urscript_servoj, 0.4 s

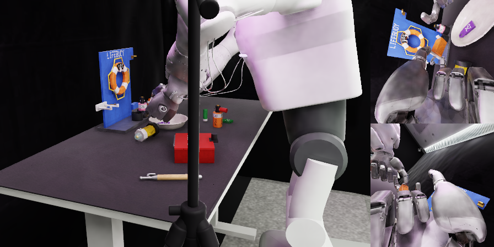R joints 72 -36 -18 70 25 35 1, 441 -1 186, -12 82 55, -20 -57 80, 41, tips -54 -70 197, -51 -123 197, -28 -78 95, -8 -81 90, 11 -88 80. L joints 87 -53 -30 108 35 -40 14, 450 103 119, 51 -85 -16, 18 28 -94, 38, tips -51 76 191, -51 126 193, -28 84 91, -7 86 85, 10 93 75. Camera -27 1183 391, 30 -91 -28, -95 -31 0
servoj([1.2566, -0.6242, -0.3055, 1.2294, 0.4372, 0.6154, 0.0149]) # right
rq_move(143) # right
set_thumb([-0.054, -0.070, 0.197]) # right
set_index([-0.051, -0.123, 0.197]) # right
set_middle([-0.028, -0.078, 0.095]) # right
set_ring([-0.008, -0.081, 0.090]) # right
set_little([0.011, -0.088, 0.080]) # right
servoj([1.5121, -0.9216, -0.5218, 1.8866, 0.6147, -0.6928, 0.2463]) # left
rq_move(154) # left
set_thumb([-0.051, 0.076, 0.191]) # left
set_index([-0.051, 0.126, 0.193]) # left
set_middle([-0.028, 0.084, 0.091]) # left
set_ring([-0.007, 0.086, 0.085]) # left
set_little([0.010, 0.093, 0.075]) # left

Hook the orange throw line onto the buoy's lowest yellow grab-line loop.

servoj([1.1637, -0.5660, -0.2373, 1.2692, 0.8978, 0.5825, -0.1524]) # right
rq_move(144) # right
servoj([1.6204, -0.9142, -0.6703, 1.8165, 0.2309, -0.7204, 0.3906]) # left
rq_move(255) # left
